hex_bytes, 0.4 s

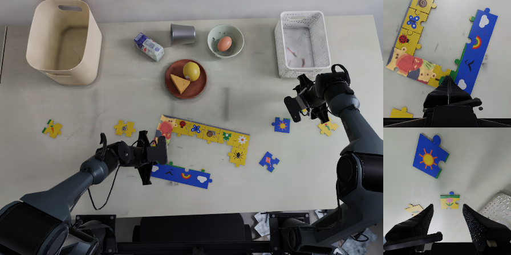R 385 792 251, 18 98 8, -38 -1 93, 65. L -113 820 71, 35 94 5, 11 1 -99, 0. Camera 834, 0 98 21, 100 0 0

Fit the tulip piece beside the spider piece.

76782B853800800800579800800800800800800FFF
